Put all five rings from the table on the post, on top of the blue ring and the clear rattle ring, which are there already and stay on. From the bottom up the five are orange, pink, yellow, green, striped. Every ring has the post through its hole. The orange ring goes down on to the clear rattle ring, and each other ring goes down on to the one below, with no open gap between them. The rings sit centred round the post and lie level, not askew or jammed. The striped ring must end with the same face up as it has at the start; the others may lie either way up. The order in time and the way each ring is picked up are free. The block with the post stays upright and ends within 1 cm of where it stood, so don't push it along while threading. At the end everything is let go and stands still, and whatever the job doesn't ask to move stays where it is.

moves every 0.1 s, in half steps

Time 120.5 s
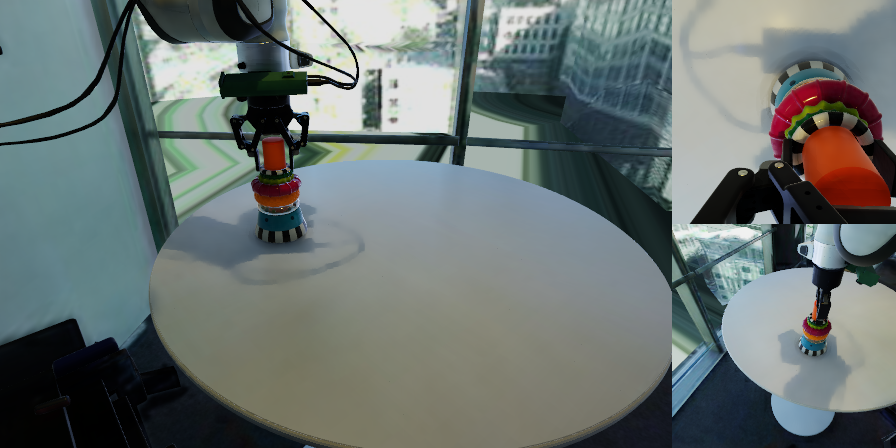C528 R467565438500600500400500494060e414446345

hold
hold
hold
R500498500500500500528
R500498502500500500528
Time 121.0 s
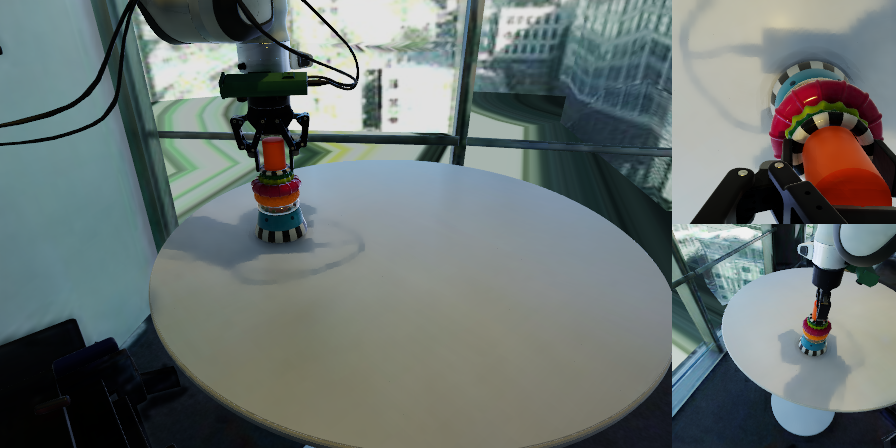C528 R467565438500600500400500494064e415446345

R500498502500500500528
R500498502500500500520
R500498502500500500510
hold
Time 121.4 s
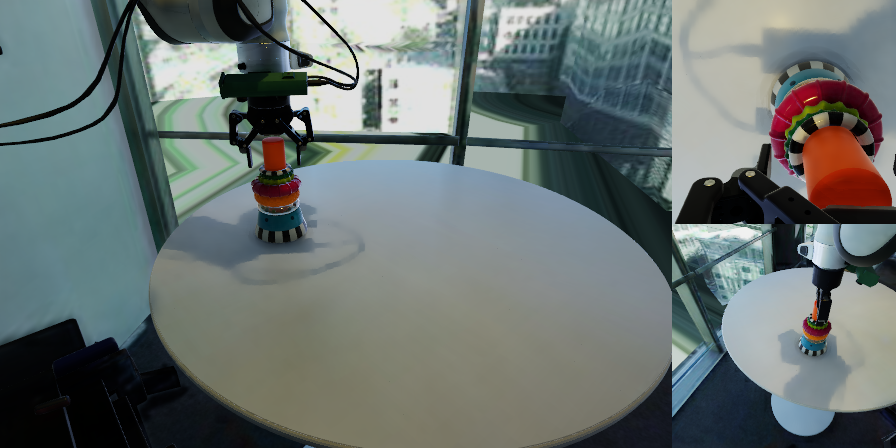C528 R467565438500600500400500494088e415446345

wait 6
R500480500
R500460500
R500426498
R495398491
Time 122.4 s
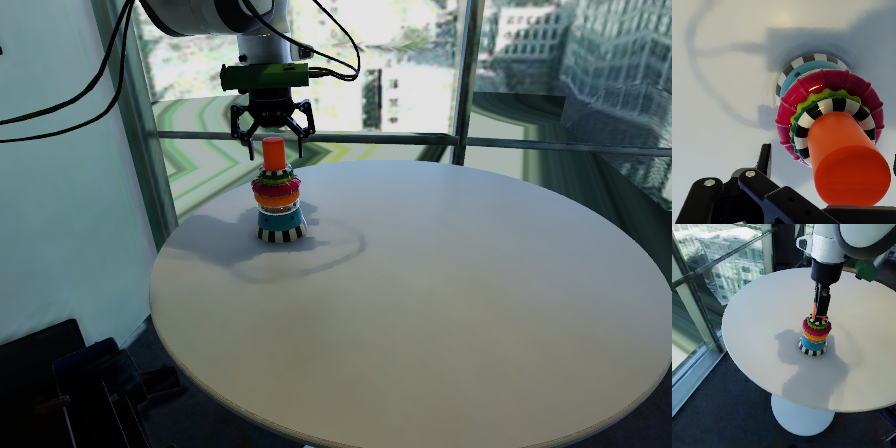C528 R468561440501600501400501494088e414445344

R492386488
R490388486
R488414486
R486440485497500506500
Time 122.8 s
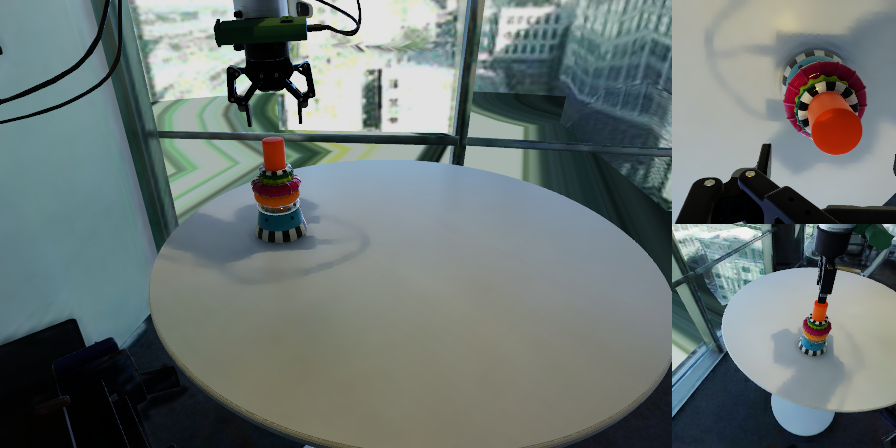C528 R469545439502600501400502495088e411442340

R486470487497500506500
R486488489497500506500
R486496489497500506500
R486496489497500506500
R486496489497500506500
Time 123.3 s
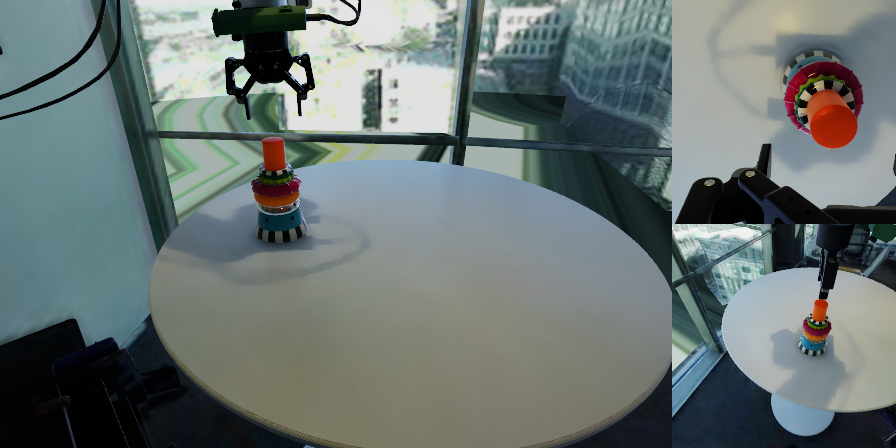C528 R469543439502600501400502495088e410442339

R486496489497500506500
R487496494497500506500
R489494496
R492494501
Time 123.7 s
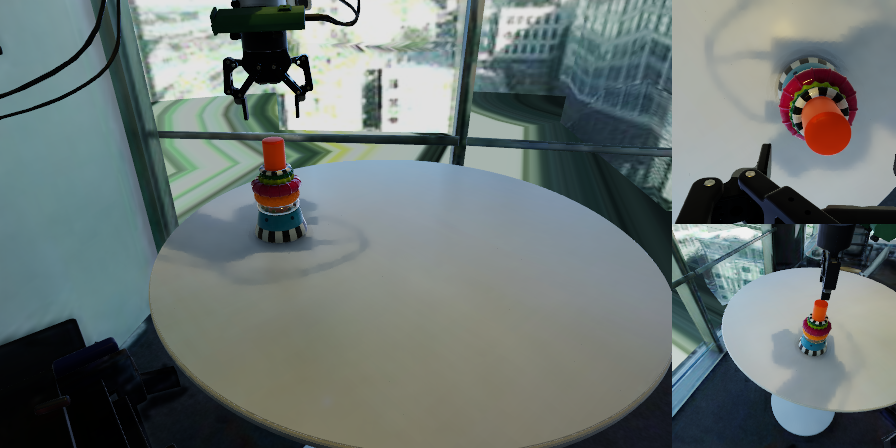C528 R468543438501600499400501495088e410442339

R494496501
R496498501
hold
hold
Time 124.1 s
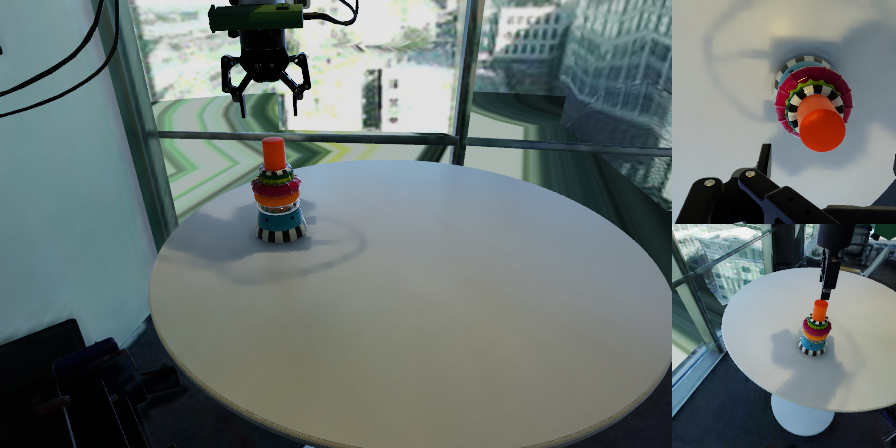C528 R467542438500600499400500495088e410441339

hold
hold
hold
hold
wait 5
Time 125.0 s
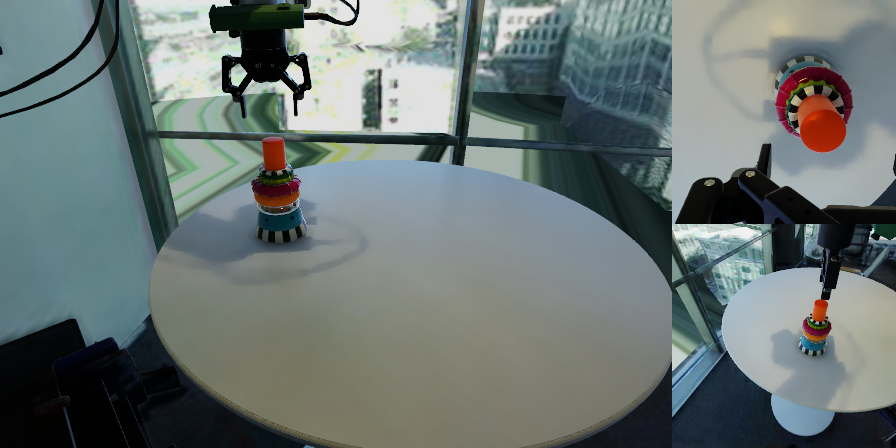C528 R467542438500600499400500495088e410441338

hold
hold
hold
hold
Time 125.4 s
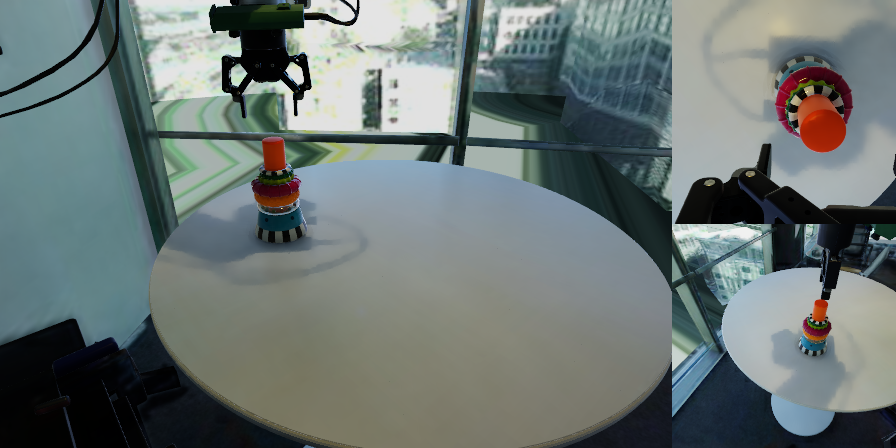C528 R467542438500600499400500495088e410441338

done
